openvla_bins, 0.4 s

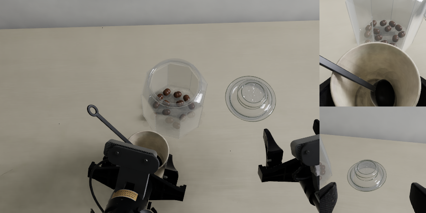R 224 45 771, -17 -64 75, 98 -17 8, 82. L -24 90 823, 20 -47 86, 97 23 -9, 77. Camera 861, 0 -41 -91

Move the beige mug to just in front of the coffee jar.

128 128 128 128 128 128 210 153 139 139 128 125 126 154
